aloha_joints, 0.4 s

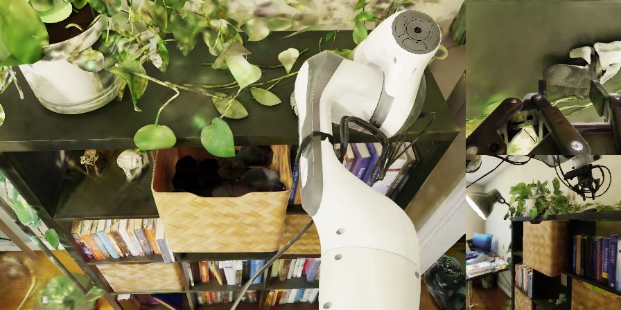R joints 1 1 -19 -85 10 117 -18, 660 -178 456, 52 -1 -85, 5 100 2, 50. Camera 41 106 1076, 60 -4 -80, -7 -100 0
[0.023, 0.016, -0.340, -1.480, 0.177, 2.047, -0.310, 0.56]

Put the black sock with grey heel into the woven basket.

[0.001, 0.088, -0.352, -1.383, 0.219, 2.018, -0.365, 0.57]
